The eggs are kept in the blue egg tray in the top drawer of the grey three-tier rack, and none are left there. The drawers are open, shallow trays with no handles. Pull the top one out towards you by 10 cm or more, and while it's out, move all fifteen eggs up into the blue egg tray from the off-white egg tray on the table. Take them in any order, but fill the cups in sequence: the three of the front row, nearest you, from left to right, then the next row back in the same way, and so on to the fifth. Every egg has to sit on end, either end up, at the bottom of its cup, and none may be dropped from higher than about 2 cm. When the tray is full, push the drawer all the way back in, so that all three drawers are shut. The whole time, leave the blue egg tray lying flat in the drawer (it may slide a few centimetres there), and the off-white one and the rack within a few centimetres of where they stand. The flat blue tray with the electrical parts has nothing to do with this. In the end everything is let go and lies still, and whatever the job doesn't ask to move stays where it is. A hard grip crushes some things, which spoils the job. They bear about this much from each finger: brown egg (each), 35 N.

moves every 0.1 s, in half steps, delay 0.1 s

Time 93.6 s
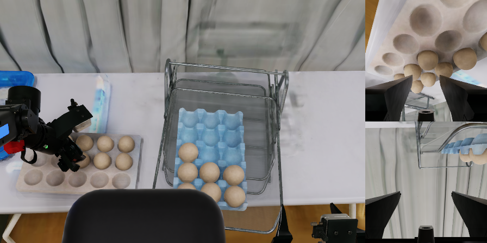C554 R557654320495511599400500495086 L442697372538588529437501578046

hold
L504502500
L502504498
L502504498
L502502498
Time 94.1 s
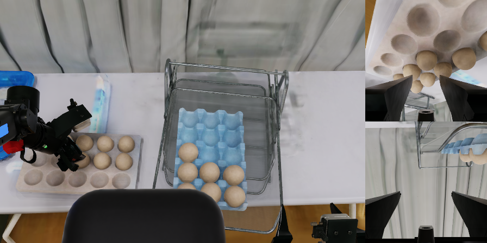C554 R557654320495511599400500495086 L442697372539587529438502578046

hold
hold
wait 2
L500514500500500500508
L502528498500500500508
L502536500
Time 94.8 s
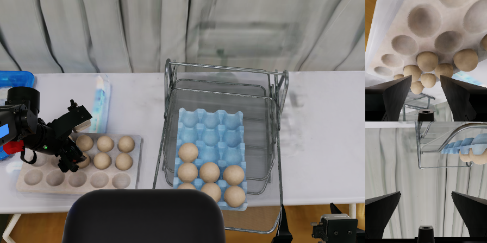C554 R557654320495511599400500495086 L442699372540587529438502579053

L500538500
L500528500
L502518500
L502508500
L502504500
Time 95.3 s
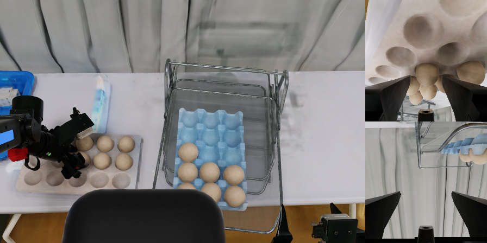C554 R557654320495511599400500495086 L442705372540587529438502579054

L502504498
L502504498
hold
L502502498
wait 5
L498500500500500502494
L498500500500500502494
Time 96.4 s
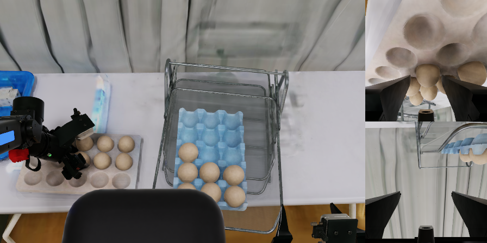C554 R557654320495511599400500495086 L443705372540587529438502579052

L498500500500498500488
L498500500500498500488
L498500500500500500488
L498500500500500502488
L498500500500500500494
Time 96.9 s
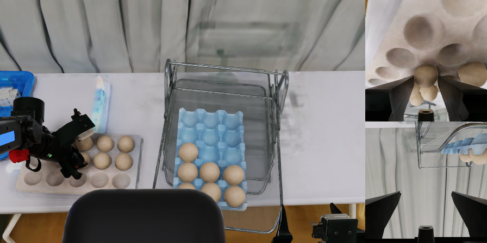C554 R557654320495511599400500495086 L443705372540587529438502579039

L498500500500500500494
L500488502500500500494
L500476504500500500504
L504442506
L508414507
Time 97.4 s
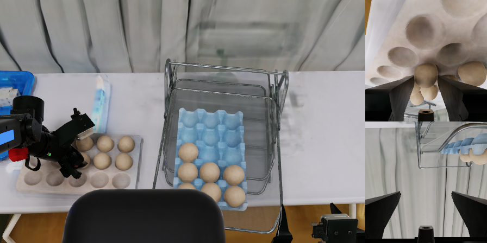C554 R557654320495511599400500495086 L442702372539588527438503579039

L544396501
L579394489
L607402483
L613408484
L611412488
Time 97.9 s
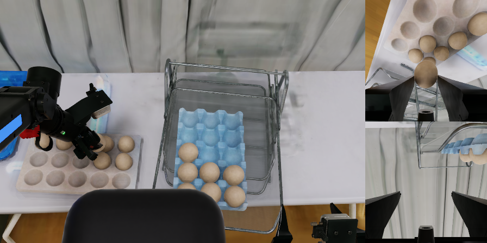C554 R557654320495511599400500495086 L461678370539588528440501580039

L609414489500498500500
L613416488
L613420484
L618428480
L622438478498498500500
